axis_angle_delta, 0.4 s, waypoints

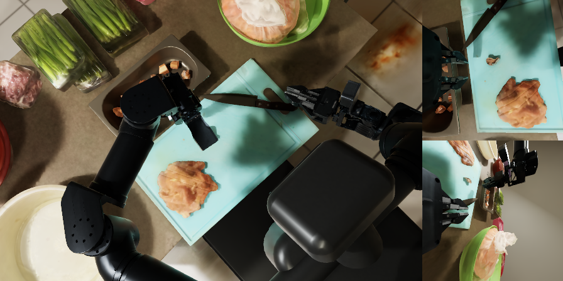R 253 -234 132, 90 32 -28, 32 -95 -6, 9. L 415 12 87, 3 0 -100, 18 98 1, 33. Camera 206 108 1012, 11 -11 -99, -68 -73 0

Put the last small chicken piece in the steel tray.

right position: 0.0 0.0 0.0; rotation: -0.13 -0.04 0.99 0.1; gripper: 0.9
left position: -5.8 -1.8 -2.7; rotation: 0.00 0.09 1.00 17.7; gripper: 4.2
